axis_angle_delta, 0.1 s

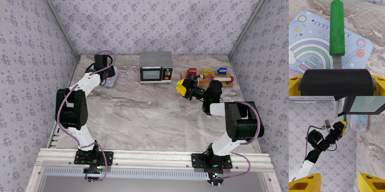R 346 -140 185, 40 92 -2, 1 -2 -100, 40. L 483 293 137, 70 15 -70, 26 -96 5, 64. Camera -167 13 906, 53 4 -85, 3 -100 -2

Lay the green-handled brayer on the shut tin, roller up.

right position: 0.0 0.0 0.0; rotation: 0.30 -0.95 0.00 0.1; gripper: 4.1
left position: 0.1 1.9 -0.8; rotation: 0.41 0.90 -0.13 3.9; gripper: 5.2
